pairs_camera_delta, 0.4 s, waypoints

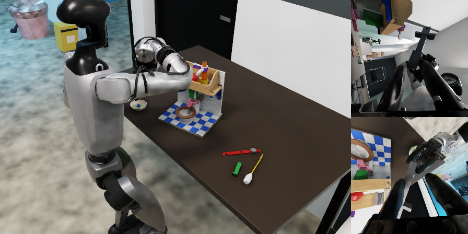R -113 -160 1167, -8 35 93, -98 -18 -2, 43. L -126 -124 1201, 78 -33 -53, -48 -86 -18, 24. Camera 783, 0 -80 -60

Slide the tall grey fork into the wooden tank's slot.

R: position x=-2 y=+0 z=+0 rotation rx=+0.0 ry=-0.5 rz=-0.3 grip=-43 | L: position x=+0 y=+0 z=-2 rotation rx=-0.1 ry=+0.7 rz=+0.1 grip=-24
